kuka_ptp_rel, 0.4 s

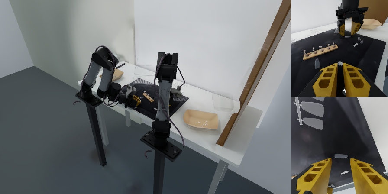R joints 31 110 71 -53 0 65, 284 -136 24, -3 -1 -100, -56 -83 2, 41. L joints -72 122 12 89 -29 -10, 184 11 21, 72 -63 -30, -67 -75 -2, 10. Camera -539 -682 777, 61 54 -58, 66 -75 -1

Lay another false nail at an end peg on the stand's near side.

R: GRIP(41.6)
L: PTP_REL {A1 -0.10, A2 -0.07, A3 0.13, A4 -0.62, A5 -0.13, A6 -0.02}
L: GRIP(28.2)
